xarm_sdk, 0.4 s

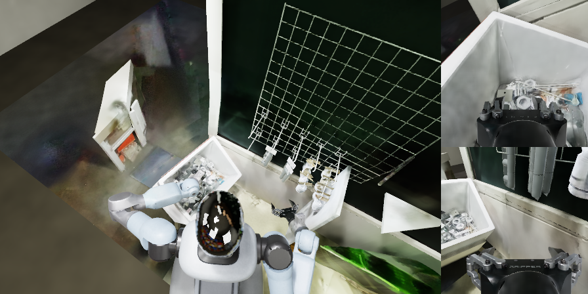R 300 -325 556, 78 23 -58, 27 -96 -2, 104. L 523 151 433, 71 -7 -70, -44 -83 -36, 56. Camera -115 -4 1821, 51 2 -86, 7 -100 1
right.set_servo_cartesian([299.7, -325.2, 555.8, -177.9, -54.6, 13.8])
right.set_gripper_position(850)
left.set_servo_cartesian([523.1, 151.3, 433.0, -153.0, -38.4, -45.3])
left.set_gripper_position(458)

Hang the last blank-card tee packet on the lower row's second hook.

left.set_servo_cartesian([530.7, 190.8, 407.8, -154.3, -32.4, -41.9])
left.set_gripper_position(463)
